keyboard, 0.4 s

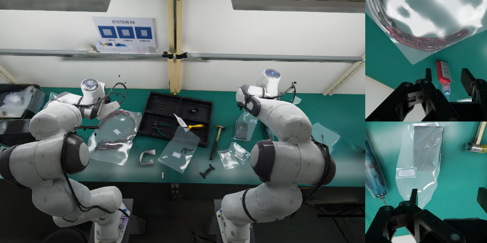R 408 965 638, 2 100 8, -98 0 18, 83. L -466 993 655, -22 94 26, -74 1 -67, 46. Camera 1189, 2 87 50, 100 -2 0

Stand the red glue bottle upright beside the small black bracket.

R> x1 L> a34 r2 w18 q5
